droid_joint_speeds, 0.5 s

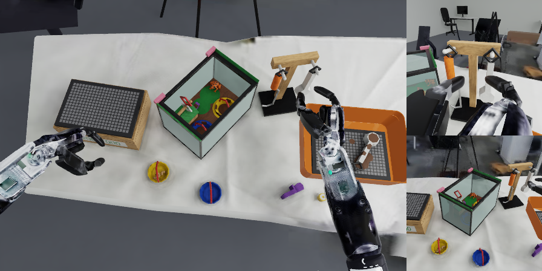R joints -26 -27 15 -86 -18 30 -19, 513 -210 160, 88 45 -14, 46 -89 1, 31, tips 20 0 148, 13 52 147, 0 30 93, -13 21 91, -33 33 92. L joints -20 77 -31 -110 20 40 -25, 334 236 108, 20 -74 -64, 96 26 0, 30, tips 18 12 147, 29 63 137, 28 31 78, 40 30 74, 52 31 72. Camera 143 -19 770, 37 5 -93, 12 -99 0

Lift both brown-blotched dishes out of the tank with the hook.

[-0.23, -0.17, 0.18, 0.10, -0.04, 0.10, 0.44, 0.61, 0.000, 0.000, 0.000, 0.000, 0.000, 0.000, 0.000, 0.000, 0.000, 0.000, 0.000, 0.000, 0.000, 0.000, 0.000, 0.00, 0.00, 0.00, 0.00, 0.00, 0.00, 0.00, 0.61, 0.000, 0.000, 0.000, 0.000, 0.000, 0.000, 0.000, 0.000, 0.000, 0.000, 0.000, 0.000, 0.000, 0.000, 0.000]
